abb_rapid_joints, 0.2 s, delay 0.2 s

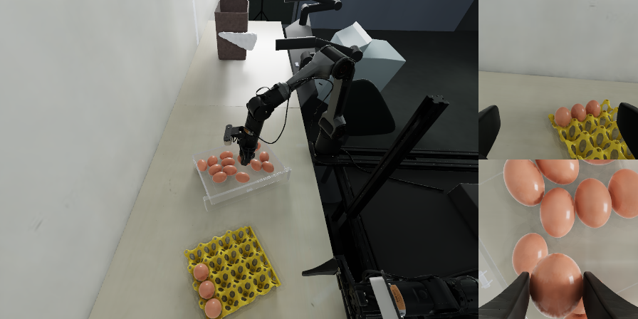R joints 23 101 -65 -1 48 25, 336 -169 108, 17 4 -98, -4 -100 -5, 41. L joints 6 1 1 -2 10 -3, 185 309 224, 99 8 -12, 9 -99 5, 98. Camera 330 399 736, 3 -66 -75, -100 -5 0
T_ROB_R: MoveAbsJ [23.1,100.8,-65.3,-1.3,48.1,24.8], vmax, fine, tool0;
T_ROB_R: g_MoveTo 41.4;
T_ROB_L: MoveAbsJ [6.1,1.2,0.6,-1.6,9.9,-2.5], vmax, fine, tool0;
T_ROB_L: g_MoveTo 98.2;

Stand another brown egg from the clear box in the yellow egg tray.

T_ROB_R: MoveAbsJ [23.2,100.1,-65.2,-2.0,47.5,25.3], vmax, fine, tool0;
T_ROB_R: g_MoveTo 34.8;
